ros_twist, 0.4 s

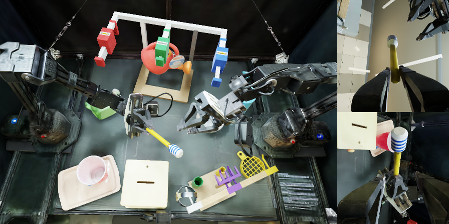R -116 -51 348, -35 73 -59, -8 60 80, 38. L -90 47 271, -63 -65 42, 63 -11 77, 11. Camera -317 -1 840, 45 -1 -89, 2 -100 2

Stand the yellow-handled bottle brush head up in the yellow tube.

right_twist: {linear: {x: -0.011, y: 0.017, z: -0.012}, angular: {x: -0.02, y: 0.01, z: 0.00}}
right_gripper: {position: 0.038}
left_twist: {linear: {x: 0.000, y: 0.001, z: -0.002}, angular: {x: 0.00, y: 0.00, z: 0.00}}
left_gripper: {position: 0.000}
